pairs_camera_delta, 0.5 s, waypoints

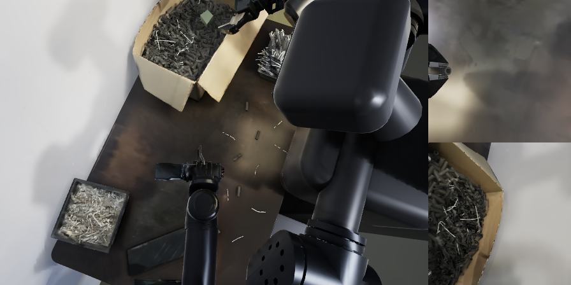R 14 -375 806, -80 5 59, 10 -97 23, 107. L -42 114 900, -6 19 98, 5 -98 20, 9. Camera 953, 0 -25 -97

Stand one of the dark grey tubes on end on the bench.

L: position x=-5 y=-24 z=+14 rotation rx=+4.2 ry=-19.3 rz=+10.2 grip=-9
